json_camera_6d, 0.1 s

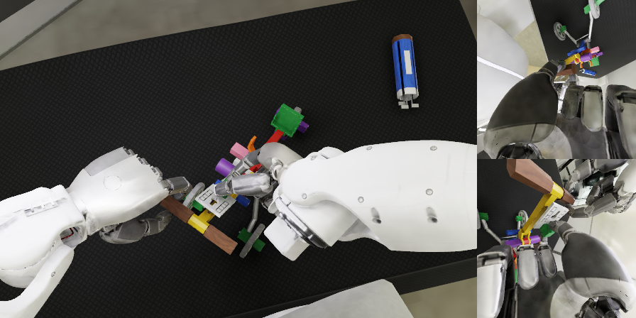R -24 43 690, -77 35 54, -46 30 -84, 13, tips -39 -86 193, -38 -107 194, -20 -77 100, 0 -78 94, 18 -84 82. L -95 69 668, 35 21 91, 48 -87 2, 16, tips -41 84 191, -41 109 192, -22 77 101, -3 78 96, 16 84 85. Camera 940, 0 -26 -97
{"right": {"position": [-0.024, 0.043, 0.690], "rotation": [0.449, 0.891, 0.068, -0.459, 0.296, -0.838], "gripper": 0.013, "thumb": [-0.039, -0.086, 0.193], "index": [-0.038, -0.107, 0.194], "middle": [-0.020, -0.077, 0.100], "ring": [0.000, -0.078, 0.094], "little": [0.018, -0.084, 0.082]}, "left": {"position": [-0.095, 0.069, 0.668], "rotation": [-0.803, -0.435, 0.408, 0.484, -0.875, 0.020], "gripper": 0.016, "thumb": [-0.041, 0.084, 0.191], "index": [-0.041, 0.109, 0.192], "middle": [-0.022, 0.077, 0.101], "ring": [-0.003, 0.078, 0.096], "little": [0.016, 0.084, 0.085]}}

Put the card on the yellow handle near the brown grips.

{"right": {"position": [-0.025, 0.045, 0.692], "rotation": [0.451, 0.890, 0.069, -0.458, 0.297, -0.838], "gripper": 0.000, "thumb": [-0.039, -0.086, 0.193], "index": [-0.038, -0.107, 0.194], "middle": [-0.020, -0.077, 0.100], "ring": [0.000, -0.078, 0.094], "little": [0.018, -0.084, 0.082]}, "left": {"position": [-0.095, 0.069, 0.668], "rotation": [-0.801, -0.436, 0.409, 0.484, -0.875, 0.016], "gripper": 0.000, "thumb": [-0.041, 0.083, 0.191], "index": [-0.041, 0.109, 0.192], "middle": [-0.022, 0.077, 0.101], "ring": [-0.003, 0.078, 0.096], "little": [0.016, 0.084, 0.085]}}
